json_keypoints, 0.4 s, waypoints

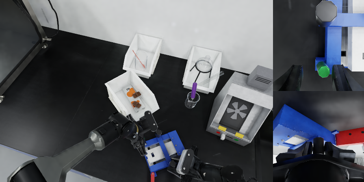R 339 -103 66, 10 71 -70, -99 13 0, 22. L 403 41 68, 21 -27 -94, -79 -61 0, 33. Camera 171 -8 790, 51 16 -84, 30 -95 1
{"right": {"points": [327.6, -187.5, 150.2, 359.9, -105.3, 66.2, 318.2, -99.8, 66.1]}, "left": {"points": [378.1, 73.3, 180.6, 382.6, 24.3, 68.0, 424.3, 56.8, 67.9]}}

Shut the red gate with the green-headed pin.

{"right": {"points": [329.2, -187.0, 150.6, 349.4, -103.6, 66.1, 329.6, -101.2, 66.1]}, "left": {"points": [376.9, 70.4, 177.1, 380.7, 21.7, 64.1, 424.1, 54.4, 64.6]}}
